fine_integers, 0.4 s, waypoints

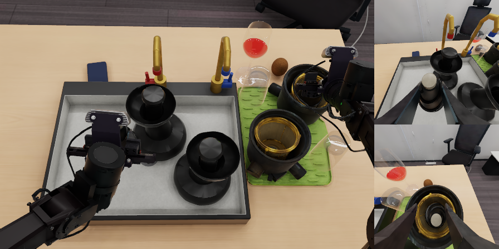R 533 -358 165, 83 4 -56, 1 -100 -5, 54. L 341 129 215, 90 -9 -43, -10 -100 0, 38. Camera -5 8 853, 50 -3 -87, -1 -100 3
53333,-35752,16522,-27250,221,-14550,5418,34140,12866,21494,26142,-1328,16471,3805

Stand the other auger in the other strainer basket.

44223,-40573,23818,-26510,98,-16627,8780,31854,2064,33496,25205,-3728,16282,0
